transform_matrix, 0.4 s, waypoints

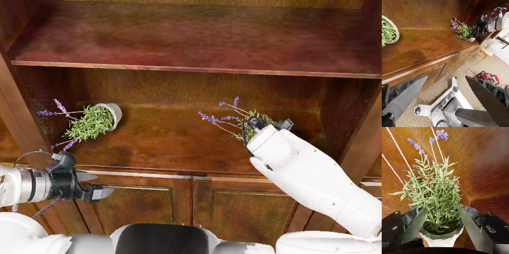R 566 -269 71, 73 -18 -66, 39 -68 62, 59. L 349 209 105, 46 -65 -61, -60 -73 33, 86. Camera -138 -48 885, 67 3 -74, 5 -100 0
right matrix: 0.559 0.387 0.734 0.566 0.707 -0.684 -0.178 -0.269 0.433 0.618 -0.656 0.071; gripper: 0.059
left matrix: 0.656 -0.602 0.456 0.349 -0.217 -0.729 -0.649 0.209 0.723 0.327 -0.609 0.105; gripper: 0.086

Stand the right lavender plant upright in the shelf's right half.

right matrix: 0.579 0.400 0.710 0.583 0.700 -0.690 -0.182 -0.273 0.417 0.603 -0.680 0.052; gripper: 0.058
